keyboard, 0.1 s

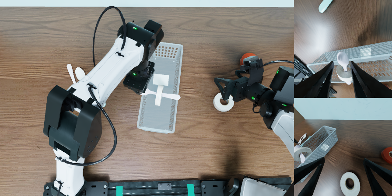R 272 659 311, -47 52 71, 88 23 41, 92. L -22 673 282, 2 100 -9, 37 7 93, 41. Camera 792, 0 94 34, 100 0 0

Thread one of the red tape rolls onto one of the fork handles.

R> d21 f7 w16 k4 e4 l2 L> a25 r1 w7 k1 e8 l1 z6
